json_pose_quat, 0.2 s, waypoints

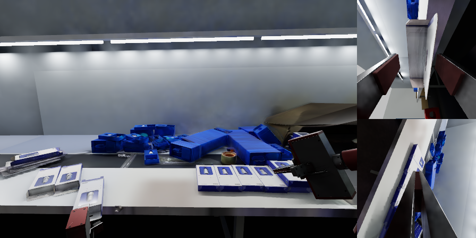R 558 -314 176, 71 50 -50, 41 29 87, 0. L 578 312 14, 93 36 0, 0 0 -100, 54. Base. Camera 70 0 432, 98 -1 -18, -1 -100 -1
{"right": {"position": [0.558, -0.314, 0.176], "rotation": [0.232, 0.399, 0.768, 0.443], "gripper": 0.000}, "left": {"position": [0.578, 0.312, 0.014], "rotation": [0.582, -0.585, 0.400, -0.399], "gripper": 0.054}, "base": [0.000, 0.000, 0.000]}

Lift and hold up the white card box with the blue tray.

{"right": {"position": [0.558, -0.315, 0.176]}, "left": {"position": [0.584, 0.315, 0.015], "gripper": 0.052}}
